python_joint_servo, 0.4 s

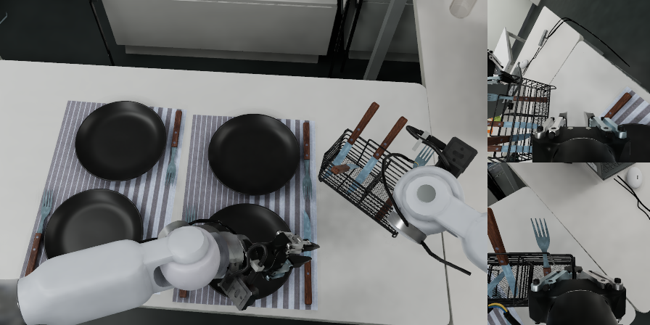R joints 38 39 -75 103 159 2 83, 550 -276 174, 35 -26 -90, -59 -81 0, 3. L joints -4 -44 56 -113 2 15 32, 439 -71 126, 31 -71 -64, -58 39 -71, 30. Camera 147 31 1102, 43 4 -90, 9 -100 0
right.servo_j([0.661, 0.686, -1.317, 1.802, 2.769, 0.032, 1.444])
right.gripper.move(0.003)
left.servo_j([-0.068, -0.766, 0.985, -1.972, 0.037, 0.255, 0.559])
left.gripper.move(0.030)

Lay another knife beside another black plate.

right.gripper.move(0.000)
left.servo_j([0.087, -0.692, 0.902, -1.954, -0.116, 0.169, 0.333])
left.gripper.move(0.031)
